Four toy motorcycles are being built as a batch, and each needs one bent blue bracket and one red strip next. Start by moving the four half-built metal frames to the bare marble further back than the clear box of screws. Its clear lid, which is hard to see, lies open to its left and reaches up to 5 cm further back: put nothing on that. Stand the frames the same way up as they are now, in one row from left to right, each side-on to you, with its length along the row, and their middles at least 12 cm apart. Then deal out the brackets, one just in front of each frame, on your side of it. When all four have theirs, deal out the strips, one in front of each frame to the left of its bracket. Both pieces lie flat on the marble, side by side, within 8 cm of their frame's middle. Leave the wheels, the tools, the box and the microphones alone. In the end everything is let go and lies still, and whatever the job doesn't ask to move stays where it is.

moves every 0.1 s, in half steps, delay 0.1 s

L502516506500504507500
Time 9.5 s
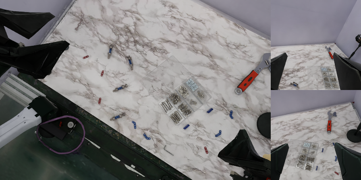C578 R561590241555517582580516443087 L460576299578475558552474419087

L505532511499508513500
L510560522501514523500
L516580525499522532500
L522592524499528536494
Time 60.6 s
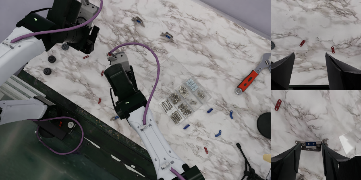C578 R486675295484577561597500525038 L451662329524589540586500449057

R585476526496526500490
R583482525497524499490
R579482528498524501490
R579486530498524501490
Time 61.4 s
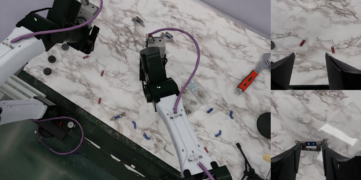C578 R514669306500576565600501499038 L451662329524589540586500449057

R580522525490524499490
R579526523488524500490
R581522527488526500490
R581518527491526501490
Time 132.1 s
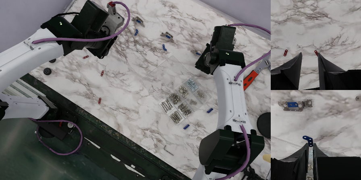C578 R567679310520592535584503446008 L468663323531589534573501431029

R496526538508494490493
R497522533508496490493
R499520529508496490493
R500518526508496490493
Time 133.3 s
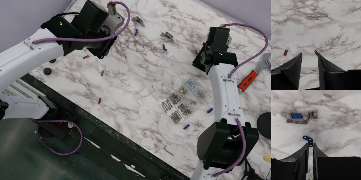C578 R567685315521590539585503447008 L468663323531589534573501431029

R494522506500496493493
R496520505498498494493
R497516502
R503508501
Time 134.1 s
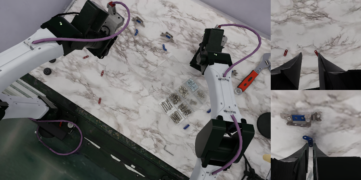C578 R566688316523589539586500449008 L468663323531589534573501431029

hold
R502496499
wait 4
R497496499501500502523
R497496499501500502523
R499496498500500500520
R497498499
R497498499
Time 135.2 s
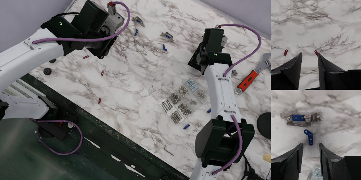C578 R566688316523589539586500449030 L468663323531589534573501431029

R500496500
hold
R502478499
R500462500
R505436490493496504500
R511408488490492506500
R524408471487488509500
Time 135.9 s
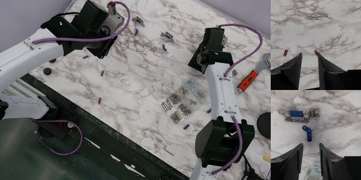C578 R565682315522590537586499450030 L468663323531589534573501431029

R537434443480488510500
R548482408473488513500
R549490398473488513500
R546484404480486513500
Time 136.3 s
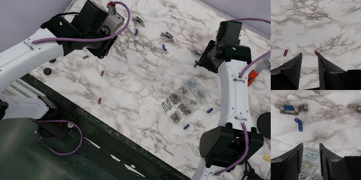C578 R572677309518594530588498452030 L468663323531589534573501431029

R542474414486486511500
R541472419489484509500
R543476418488484510500
R544482417488484510500
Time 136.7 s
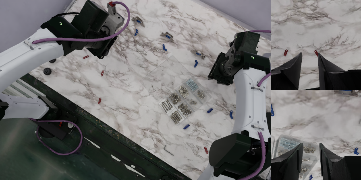C578 R579677295513597521590497456030 L468663323531589534573501431029

R544484417486484511500
R542488414486486511500
R542484414486486511500
R540486415488486510500
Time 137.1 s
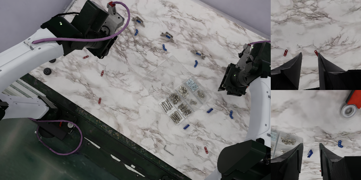C578 R588677283509599514591497460030 L468663323531589534573501431029

R538486419488486510500
R525486439492488510500
R517494449492488510500
R511500457492488510500
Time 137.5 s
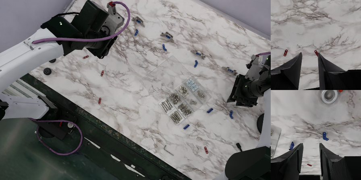C578 R595677273506600508593497463030 L468663323531589534573501431029

R509502459492488510500
R510502460492490510500
R507502467494492509500
R500508474494494509500
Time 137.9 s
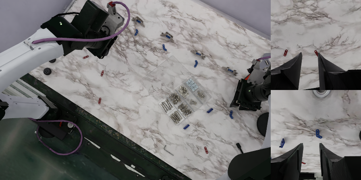C578 R598678268504600505594497467030 L468663323531589534573501431029

R496512479494494509500
R493516481492494510500
R495520482492496510500
R497524481490496511500
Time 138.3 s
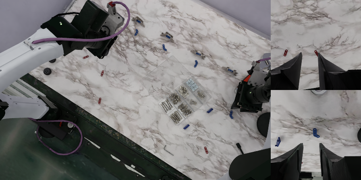C578 R599679267504600504595498469030 L468663323531589534573501431029

R497528481490496511500
R495526482490498511500
R494522483492498510500
R493518485492500510500
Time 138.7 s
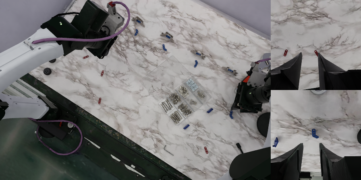C578 R599680266503600502596498471030 L468663323531589534573501431029

R493516485494500509500
R493516485494500509500
R494514487494500509500
R494512490494500506500
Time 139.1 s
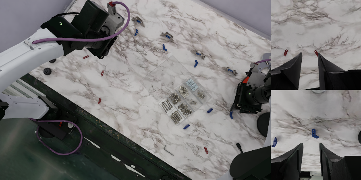C578 R599681265501600500596499471030 L468663323531589534573501431029

R495506496
hold
R499496503
R500494504
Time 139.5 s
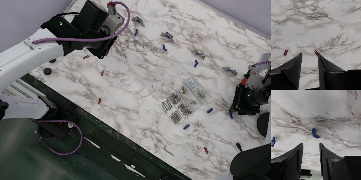C578 R598683264499600498596501470030 L468663323531589534573501431029

R502496506
R502496506
R502496506
R503496505
R502496503
R500496504
R500496504
R506508501
R512520497502502499500
R511520498
R510530496
R508536490
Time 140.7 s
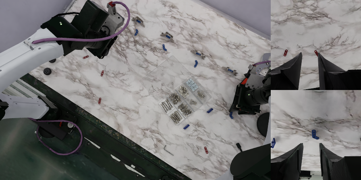C578 R599683264499600499596500470030 L468663323531589534573501431029

R507542488
R505540485
R504540488
R501540487
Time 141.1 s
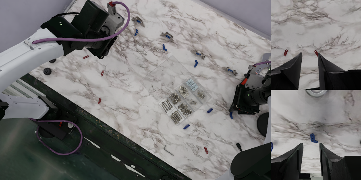C578 R600686265500600500595500470030 L468663323531589534573501431029

R501536487
R500538486
R501540487
R500536488
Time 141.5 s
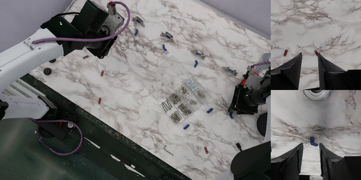C578 R600687265500600500596500470030 L468663323531589534573501431029

R501532487
R499526487
R499522487
R498522485
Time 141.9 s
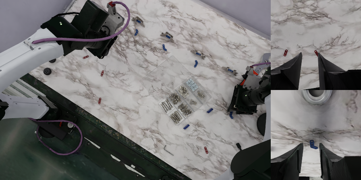C578 R600689265500600500596500470030 L468663323531589534573501431029

R498522485
R499520487
R502514492
R502512492
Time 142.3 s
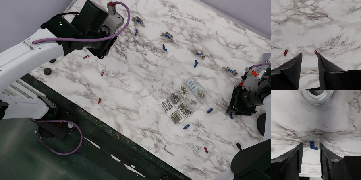C578 R600690264500600500595500470030 L468663323531589534573501431029

R502514492
R500512493
R502514492
R502512492
R502512492
R502512492
R502514492
R502514492
R502514492498502501470
R502512492498502501470
R496512493499502503482
R492510495498500504491
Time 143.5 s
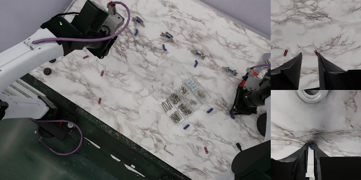C578 R601690264500600500595500470010 L468663323531589534573501431029

R494510494497500502491
R494510494497500502491
R494496494
R494482494
R494468494
R494454494
R496454498
R500458504
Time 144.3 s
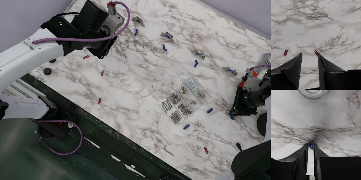C578 R600689262498600498595501470010 L468663323531589534573501431029

R502466506
R502468506
R503470508
R503470508
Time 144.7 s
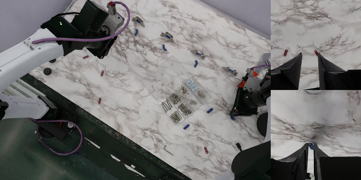C578 R600688262498600497595501470010 L468663323531589534573501431029

R503472508
R502478506
R500482504
R500486504
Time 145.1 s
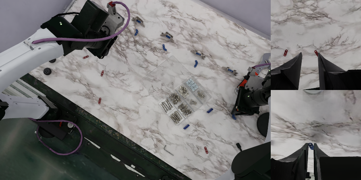C578 R600686263498600498595501470010 L468663323531589534573501431029

R500486504
R502488503
R502492503
R502496503
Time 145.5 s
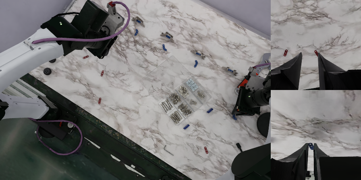C578 R600684263499600498595501470010 L468663323531589534573501431029

hold
R501504502
R498504501
R500506500
R500506500
R500504500
R500504500
R500504500
R500504500
R500490504506504498491
R500478507513506494491
R500460526522512490491
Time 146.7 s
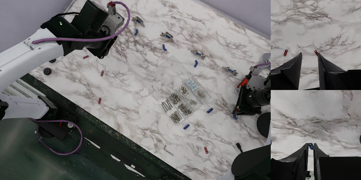C578 R600684263499600499595500470009 L468663323531589534573501431029

R497446544532516487491
R498452568534518486491
R496468579532518487491
R490490589529516489491
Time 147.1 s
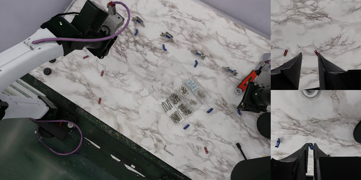C578 R601676268507599512593498464009 L468663323531589534573501431029

R491498598530516491491
R499498605531516490491
R504502607530518488491
R504516607529518489491
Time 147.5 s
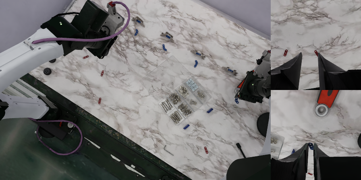C578 R599673280513596524591498458009 L468663323531589534573501431029

R502530600527518490491
R504534576521514492491
R510542560516514492491
R512546549513512491491
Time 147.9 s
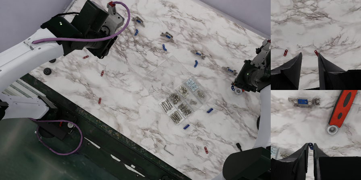C578 R598674292517592535589501454009 L468663323531589534573501431029

R513554542510512494491
R506560532506508494491
R503562519501506497491
R502562511
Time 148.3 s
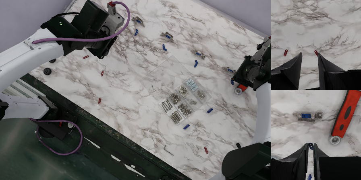C578 R599676298521589540587502451009 L468663323531589534573501431029

R502558506
R502556503
R501556502
R501558502
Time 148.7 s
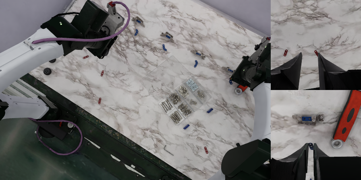C578 R599678299521589541587502450009 L468663323531589534573501431029

R500560500
R499556498
R500548500
R500542500
